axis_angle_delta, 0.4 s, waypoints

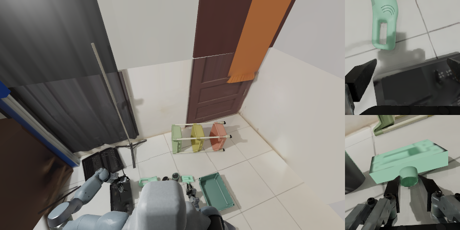R 401 -230 22, 94 8 -34, -1 -97 -26, 26. L 366 334 202, 0 -51 -86, -100 0 0, 97. Camera -81 -24 1550, 70 -5 -72, -6 -100 1

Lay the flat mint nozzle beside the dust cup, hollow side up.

right position: -0.1 -0.1 -0.1; rotation: 0.03 0.62 -0.78 0.2; gripper: 4.3
left position: 0.0 0.0 0.0
